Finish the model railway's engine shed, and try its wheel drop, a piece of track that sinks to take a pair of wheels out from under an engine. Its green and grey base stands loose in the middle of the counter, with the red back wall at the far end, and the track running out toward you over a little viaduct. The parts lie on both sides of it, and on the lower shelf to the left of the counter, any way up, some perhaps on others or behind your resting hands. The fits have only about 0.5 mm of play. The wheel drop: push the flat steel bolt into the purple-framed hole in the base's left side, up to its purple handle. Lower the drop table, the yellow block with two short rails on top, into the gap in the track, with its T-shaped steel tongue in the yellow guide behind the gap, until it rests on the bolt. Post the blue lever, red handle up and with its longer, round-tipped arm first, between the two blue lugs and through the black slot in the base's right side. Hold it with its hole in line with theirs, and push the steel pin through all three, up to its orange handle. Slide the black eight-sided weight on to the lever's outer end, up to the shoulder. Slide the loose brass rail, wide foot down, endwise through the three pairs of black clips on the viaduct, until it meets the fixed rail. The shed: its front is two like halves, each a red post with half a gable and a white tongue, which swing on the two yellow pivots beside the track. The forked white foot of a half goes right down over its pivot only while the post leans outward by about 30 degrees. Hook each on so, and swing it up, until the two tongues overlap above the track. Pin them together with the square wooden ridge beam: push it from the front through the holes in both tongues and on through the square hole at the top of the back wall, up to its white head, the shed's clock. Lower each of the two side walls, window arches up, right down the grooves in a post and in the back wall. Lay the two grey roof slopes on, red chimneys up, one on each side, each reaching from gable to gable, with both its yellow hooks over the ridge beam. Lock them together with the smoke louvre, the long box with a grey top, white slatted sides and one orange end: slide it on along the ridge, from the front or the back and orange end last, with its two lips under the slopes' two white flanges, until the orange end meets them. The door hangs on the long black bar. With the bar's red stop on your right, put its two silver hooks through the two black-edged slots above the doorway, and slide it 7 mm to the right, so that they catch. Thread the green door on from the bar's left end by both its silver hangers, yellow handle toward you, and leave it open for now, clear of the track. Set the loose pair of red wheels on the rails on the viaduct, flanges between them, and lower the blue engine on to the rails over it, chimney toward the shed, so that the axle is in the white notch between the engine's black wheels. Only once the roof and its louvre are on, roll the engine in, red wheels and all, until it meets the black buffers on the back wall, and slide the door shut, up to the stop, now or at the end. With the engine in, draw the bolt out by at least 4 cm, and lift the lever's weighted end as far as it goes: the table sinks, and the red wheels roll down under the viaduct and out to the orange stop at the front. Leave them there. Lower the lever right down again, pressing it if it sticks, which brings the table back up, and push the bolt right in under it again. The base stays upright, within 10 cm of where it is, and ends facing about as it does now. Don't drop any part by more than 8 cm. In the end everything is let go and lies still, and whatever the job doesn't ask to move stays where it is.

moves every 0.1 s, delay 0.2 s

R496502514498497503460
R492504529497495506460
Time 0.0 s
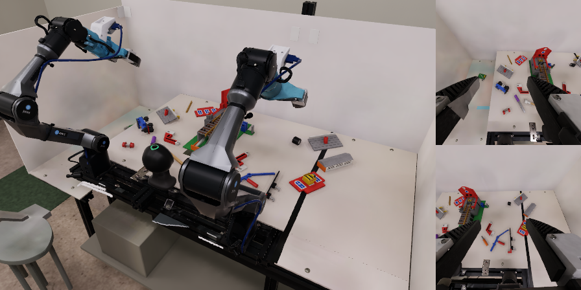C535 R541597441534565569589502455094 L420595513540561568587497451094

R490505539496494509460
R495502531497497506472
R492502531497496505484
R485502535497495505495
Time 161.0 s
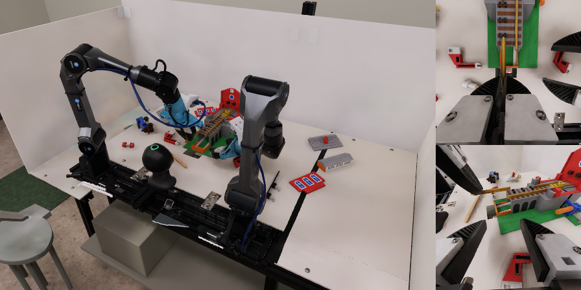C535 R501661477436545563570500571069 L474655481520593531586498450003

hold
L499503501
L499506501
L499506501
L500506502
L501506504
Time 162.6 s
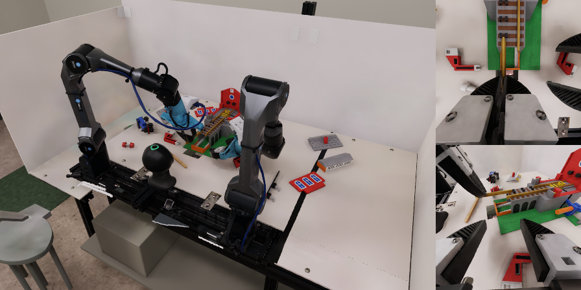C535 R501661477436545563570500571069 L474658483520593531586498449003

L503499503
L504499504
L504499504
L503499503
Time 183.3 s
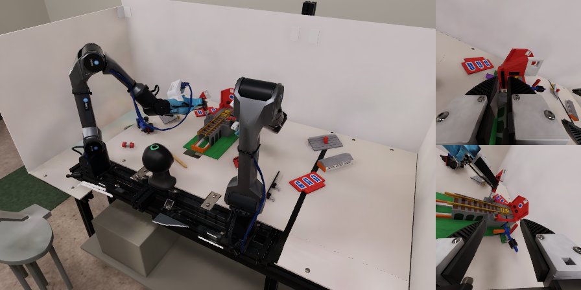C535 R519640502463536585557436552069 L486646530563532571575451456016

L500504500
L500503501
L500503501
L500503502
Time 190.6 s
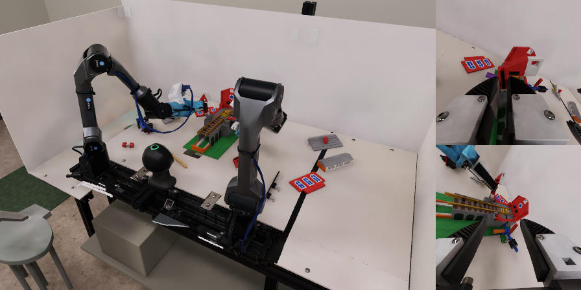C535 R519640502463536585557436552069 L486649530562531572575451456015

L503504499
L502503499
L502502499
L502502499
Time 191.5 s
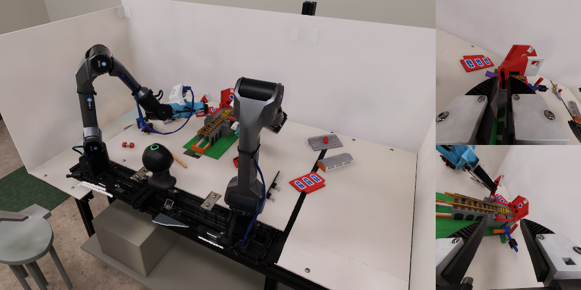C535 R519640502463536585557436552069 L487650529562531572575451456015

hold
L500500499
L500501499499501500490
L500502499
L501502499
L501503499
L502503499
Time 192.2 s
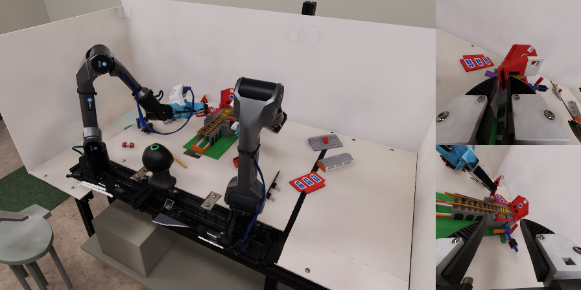C535 R519640502463536585557436552069 L487650529562531572575451456015

L502503499
L501502499
hold
hold
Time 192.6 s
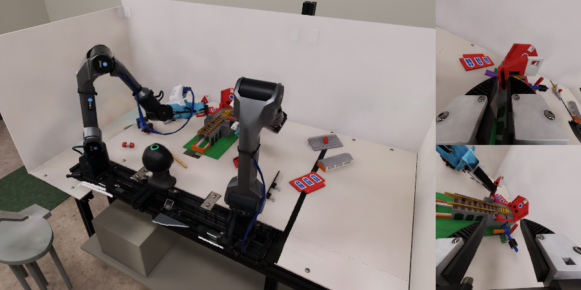C535 R519640502463536585557436552069 L487651529562532571575450457015

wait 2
L502500499503500505490
L502500498506500511490
L504499498509500515490
L504499497509500517490
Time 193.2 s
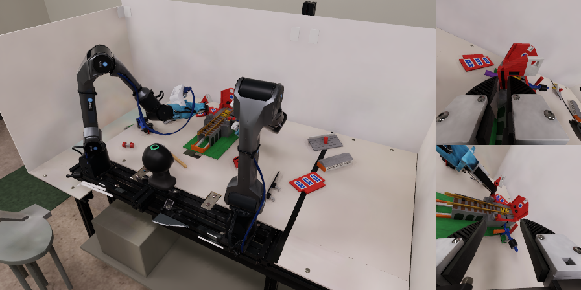C535 R519640502463536585557436552069 L488651529562532572576453455015

L504499497509499517490
L504499497509499517490
L504500497509499517490
L504500497509499517490
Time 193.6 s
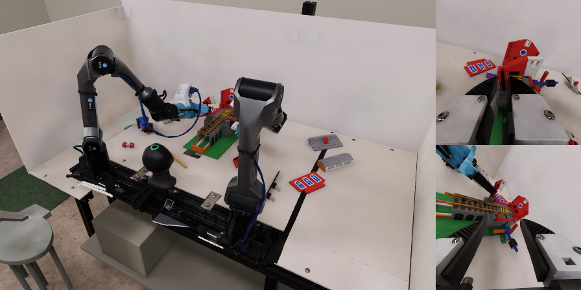C535 R519640502463536585557436552069 L489650528556535575583473451015

L504500497509499516490
L504500497508499515490
L503500498508499514490
L503501498507499513490
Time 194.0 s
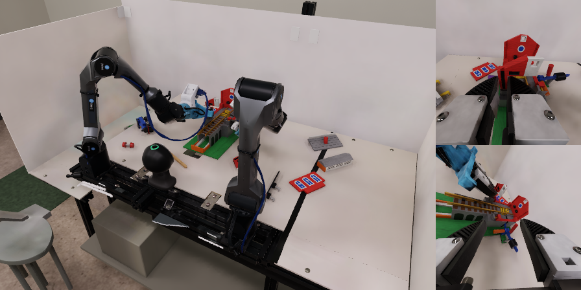C535 R519640502463536585557436552069 L490650528550536579586492449015

L502501498505500508490
L501501499502500504490
hold
hold
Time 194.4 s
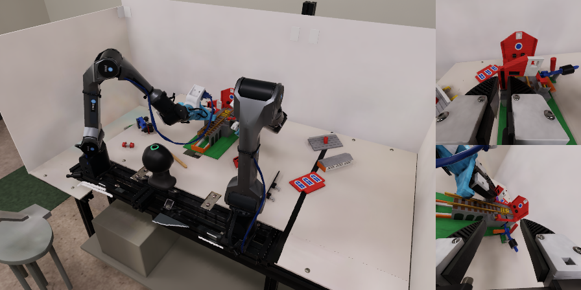C535 R519640502463536585557436552069 L491650527545536582586509449015

hold
R505502505501502492466 L500500500499499500514
R509504511501504484466 L500500500499499500513
R512506514501504478480 L495497491500500500510
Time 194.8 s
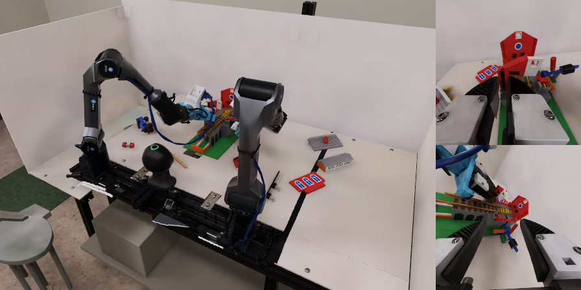C535 R519640502463536585557436552069 L491650527545536582585510449015

R514505515502504475500 L490492481
R515504513501504475500 L486482474
R514504511499504474500 L482472474500500499500
R513504509497503474500 L492466480498504494540
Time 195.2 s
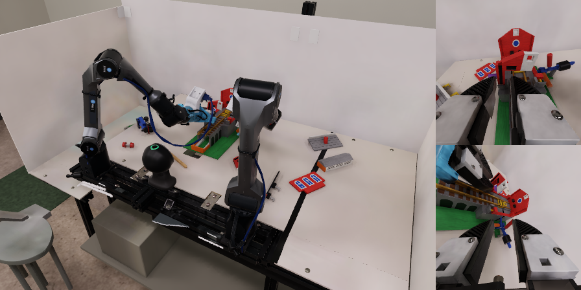C535 R522643505475543587543425550037 L491650523545537581585510448027

R512504507496503475500 L502463486496508490540
R511504503495501475500 L509466495495512488529
R510505501494501475500 L513469499495516488510
R509506497492500475500 L515469504495517487500
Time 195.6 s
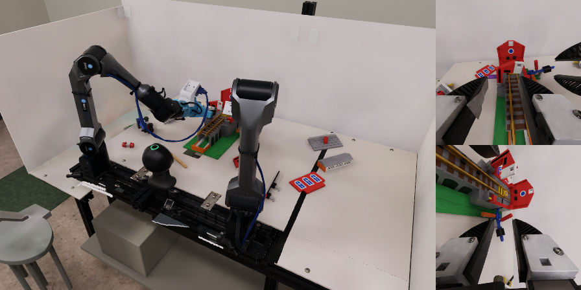C535 R526645508491552585522418553037 L490640516552536577582502443063

R509507495490500475500 L516468504494517487500
R506506492489499479500 L518465497494516489500
R502505491490497481500 L519461490494515490500
R500503493492497485500 L516462489496512491500
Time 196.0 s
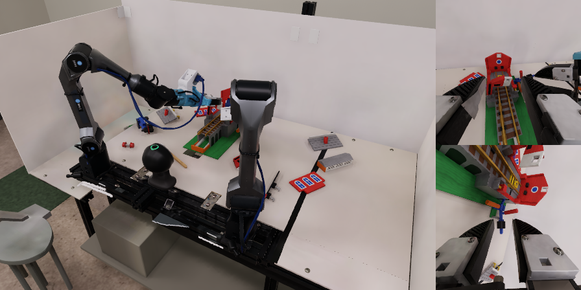C535 R529648507504560580502420560037 L495632517568533566572489431069

R498504490490496485500 L509473493498507494500
R497505487488495484500 L502484497499503496500
R496507482485493482500 L498490501
R495508479483493483500 L497491502
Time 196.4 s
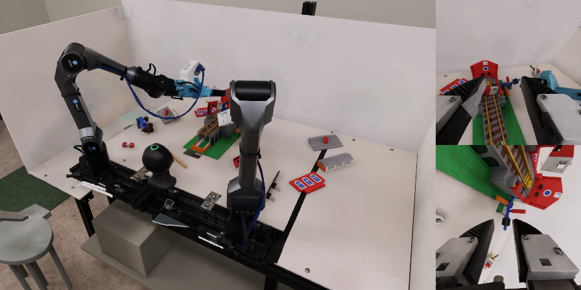C535 R528651503514568572484430570037 L502623513579531552560479422069

R493507476482492484500 L497490502
R492507474482491485500 L497491502
R491506472481490486500 L497493502
R490506470481489487500 L498495501
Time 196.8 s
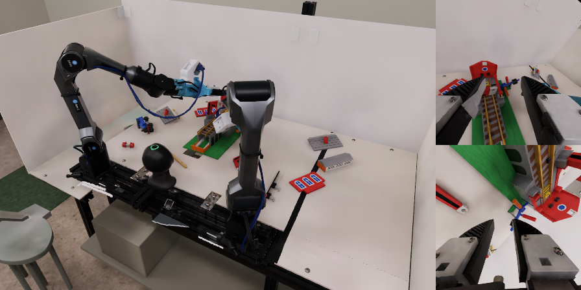C535 R526654495522578559467449579037 L502623513580531552559478422069

R489505469481488488500 L499498500
R488504468480487489500
R488503470481488491500
R490501473484489492500
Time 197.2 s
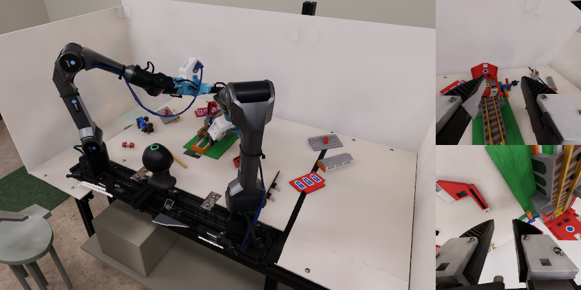C535 R523657486526585546454469583037 L501621513580529552559478422069

R492500477487491494500
R495499485491493496500
R498503491494495497500
R500506494495496497500
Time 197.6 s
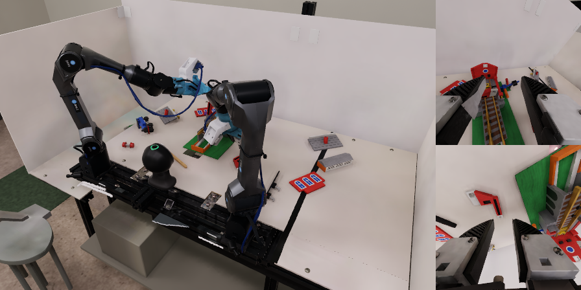C535 R518658477528591532441490580037 L501621513580529552559478422069

R501507496496497497500
R502510495495497497500
R503511494495497497500
R503512493494496497500
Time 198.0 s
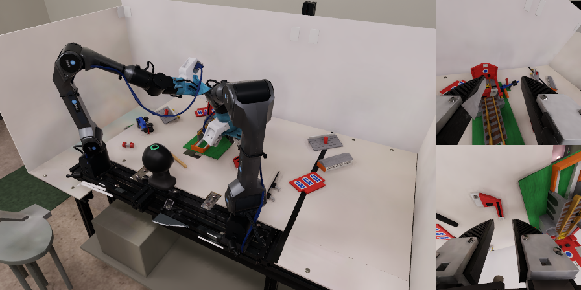C535 R518659476528591530439493579037 L501621513580529552559478422069

R503512494495496497500
R503509495496497498500
R502507496497498498500
R502505498498498499500
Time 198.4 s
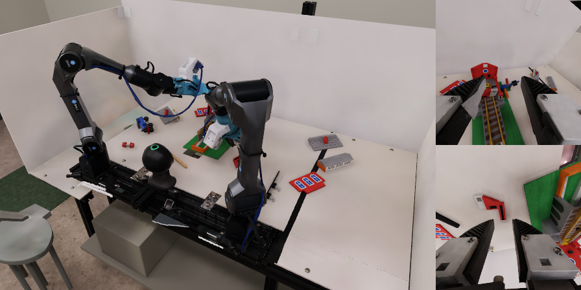C535 R518661474529592527437497578037 L501621513580529552559478422069

R501504499
R501504499
R501504499
R501503499
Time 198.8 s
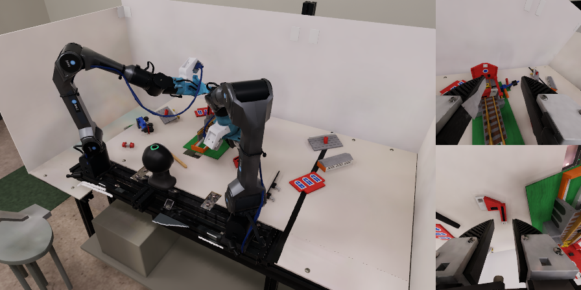C535 R518662474528592526436498577037 L501621513580529552559478422069

R501502499
hold
hold
hold
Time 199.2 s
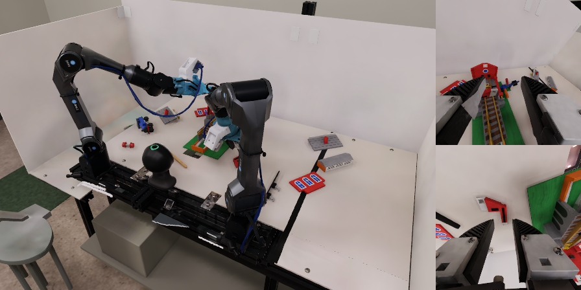C535 R518663473529592525436499576037 L501621513580529552559478422069

R504507503
R506514505
R507517506
R507514506
R506510506
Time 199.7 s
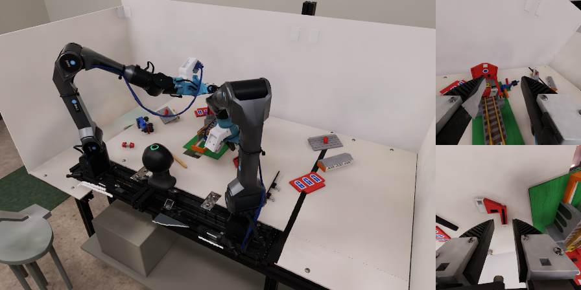C535 R519666474528593525435499576037 L501621513580529552559478422069

R505508505
R505507504
R505507503
R504507503
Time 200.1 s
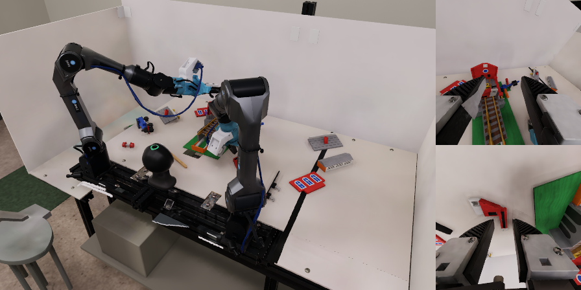C535 R520670475528593525435500576037 L501621513580529552559478422069

R504508503500501499500
R503505503
R503502502
R502500502
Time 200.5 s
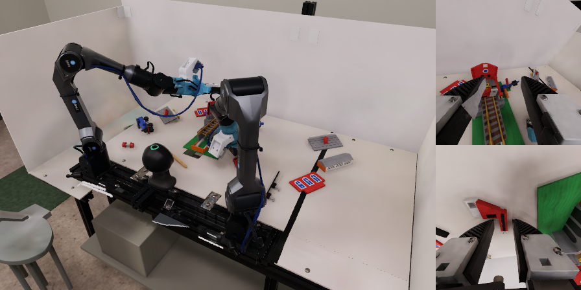C535 R521672476529593524435500576037 L501621513580529552559478422069

R502500501
hold
hold
hold
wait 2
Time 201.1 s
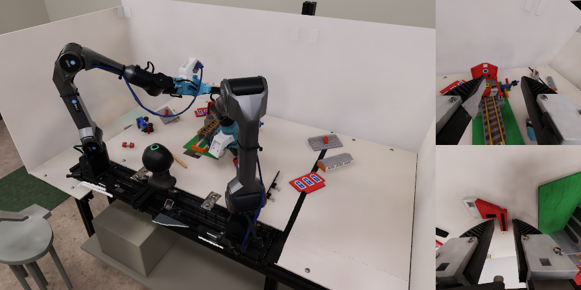C535 R522673476529592525435500576037 L501621513580529552559478422069

R500500501501500500464
R500500500500500500464
R499500500500500500479
R498500500500500500486
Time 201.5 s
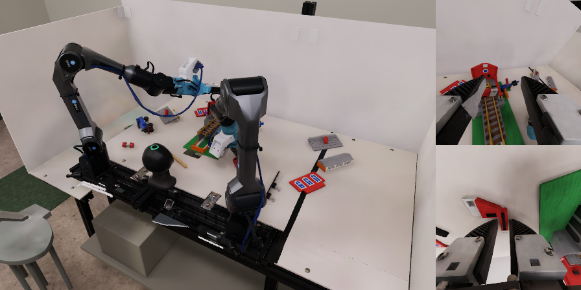C535 R522673476530592525435500576019 L501621513580529552559478422069

R498500500500500500486
R498500500500500500486
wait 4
R500495500
R500489500
R498480500
R498471500
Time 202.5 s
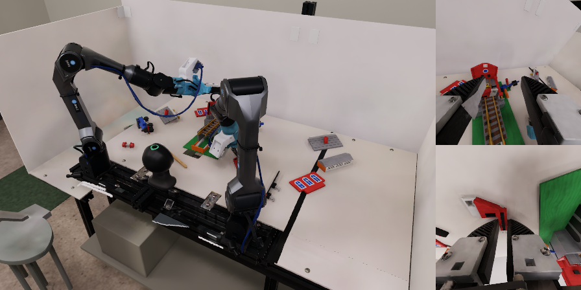C535 R522672476530592525436500577015 L501621513580529552559478422069

R498475500
R499484500
R500492499
R500494499
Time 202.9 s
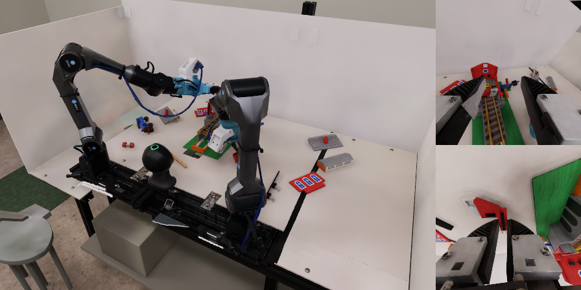C535 R522667477530592524437500577015 L501621513580529552559478422069

R500493500
R500493500
R500495500
R500497501
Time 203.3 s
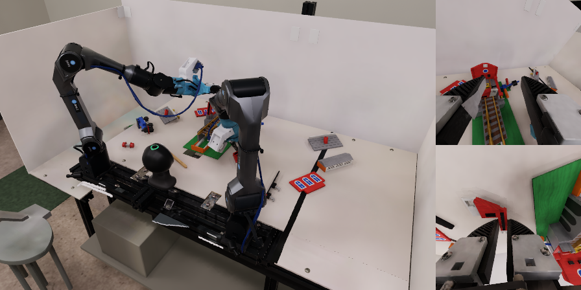C535 R522666476530592524436500577015 L501621513580529552559478422069

R500498501
hold
hold
hold
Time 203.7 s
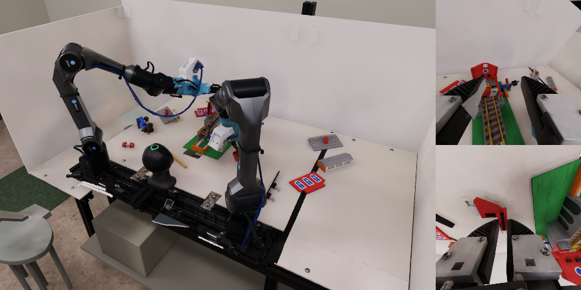C535 R522665477530592525436500576015 L501621513580529552559478422069

hold
R496498500504505506490 L499500505504504505500
R493496501508510511490 L497499510509509511500
R489495502511513515490 L495498513512512515500
R487496503512515517490 L494495513514514515500
R487495504512515517490 L491495513514514515500
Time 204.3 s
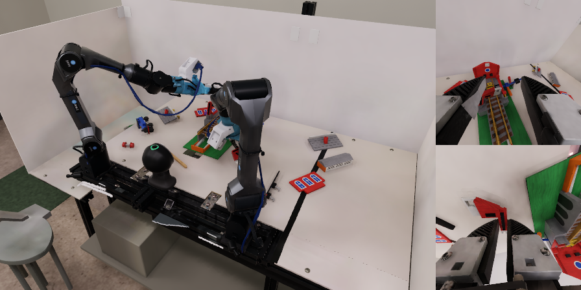C535 R520664477525593528440493579015 L500622516580533550557485419069

R487494504512516517490 L488496513513514516500
R487494505512516518490 L485498514513513517500
R487494506512516518490 L482499514513513517500
R488493507512516518490 L478501513512513517500
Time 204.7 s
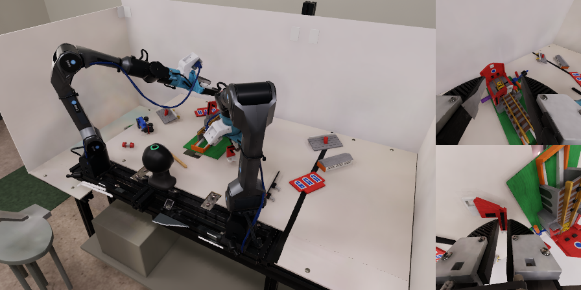C535 R516661477514592537456473586015 L496623520580542543544506411069

R488492508511516518490 L476502513511513516500
R489491509511516519490 L473502512510512517500
R489490509511516519490 L471503512511512517500
R489490510511516519490 L480500507507508511500
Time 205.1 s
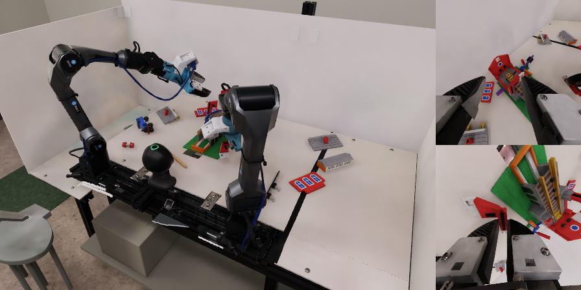C535 R512658479504589546477456587015 L488624526576553537528525407069

R490489511511517519490 L491498503504505506500
R492489511510517519490 L499496501502502501500
R493488512510517519490 L501495501
R494488512510517519490 L501495501
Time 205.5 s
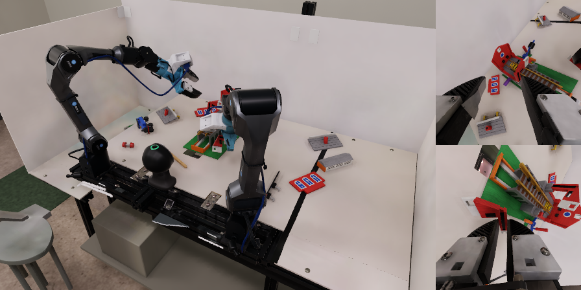C535 R509655482496583555502445583015 L481626528572560535516534407069

R494488513510517520490 L502495501
R496488513510517520490 L502495501
R497487513509517520490 L501496501
R497487514509517520490 L501498501
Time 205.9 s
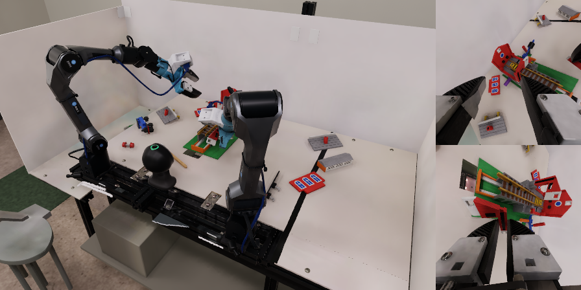C535 R506652485490576564527440575015 L481625528572560535515535408069

R498487514509517520490
R499487514509517519490
R501488514508517519490
R502488514508518519490
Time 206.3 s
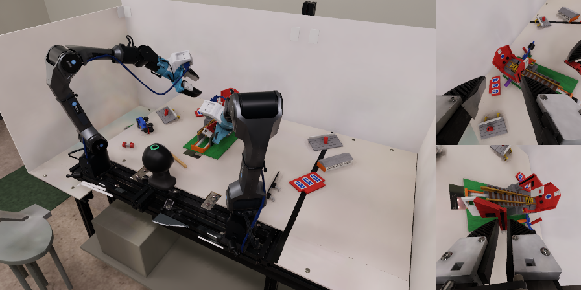C535 R505649489488569571549442565015 L481625528573559535516535408069

R503489514508518520490
R503491514507517520490
R504492514507517519490
R505493514507517519490
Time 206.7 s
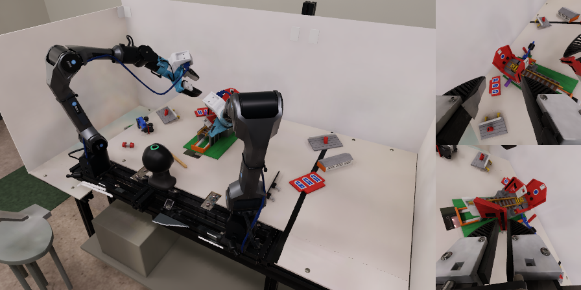C535 R505644493489560579571449549015 L481625528573559535516535408069

R506494514507517519490
R507494514506517519490
R508494514506517519490
R509494514506518519490
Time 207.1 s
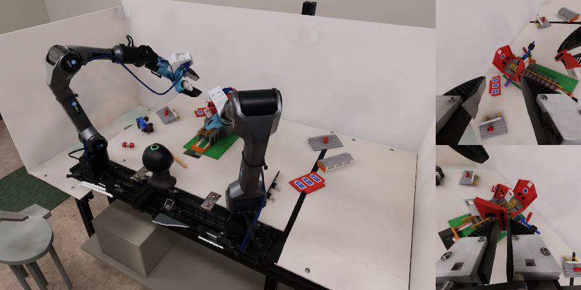C535 R506641497492553585587463532015 L481625528573559535516535408069

R509493515507518519490
R510492515508518519490
R511491515508518519490
R510491515508518518490
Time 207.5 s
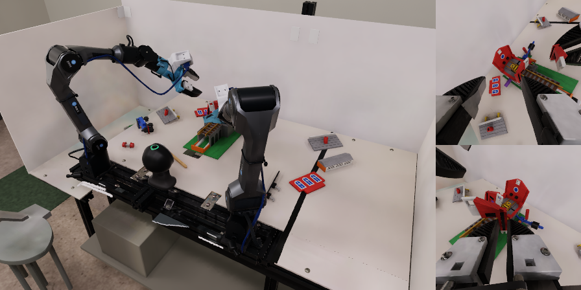C535 R508640501499547588598483510015 L481625528573559535516535408069

R510492515508518518490
R511494514508518518490
R511494513508517518490
R510495512508517518490
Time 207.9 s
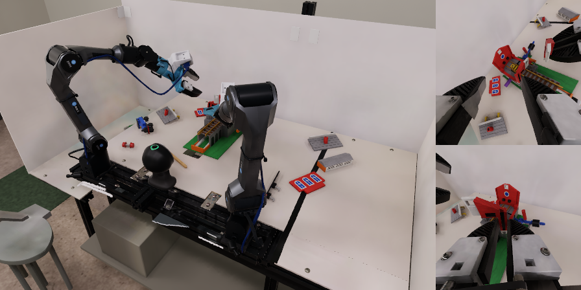C535 R510638505506542591600501493015 L481625528573559535516535408069

R510495512508517518490
R509496511508518517490
R509496510508518517490
R508498509509518517490
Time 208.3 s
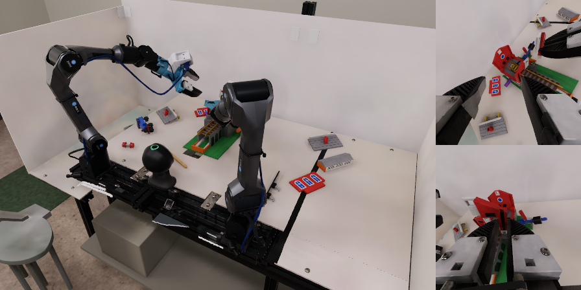C535 R513637509516537591593525474015 L481625528573559535516535408069

R508500508509518517490
R507505506507513512490
R506508503505508507490
R504509502503504502490
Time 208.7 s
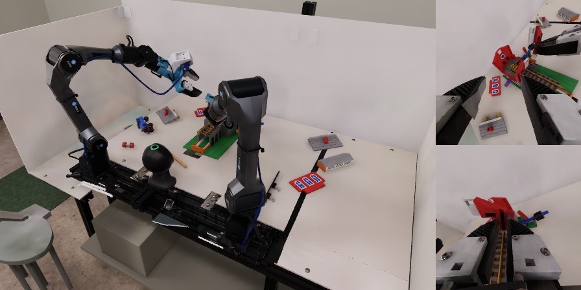C535 R514638512526534590580544460015 L481625528573559535516535408069

R502508501502503500490
R502509501
R502509500501501499490
R502510500
